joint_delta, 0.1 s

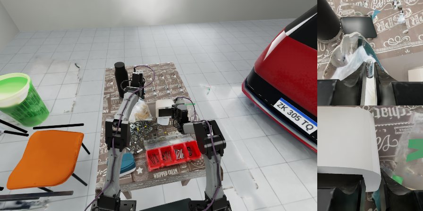R joints 14 130 74 38 6 2, 582 -98 54, 94 14 -31, 14 -99 -1, 18. L joints -8 140 135 -28 -7 -6, 653 150 173, 84 1 -54, 2 -100 2, 11. Camera -92 46 867, 66 -3 -75, 0 -100 3

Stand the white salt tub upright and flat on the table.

R520442542344525516482 L500500500500500500489
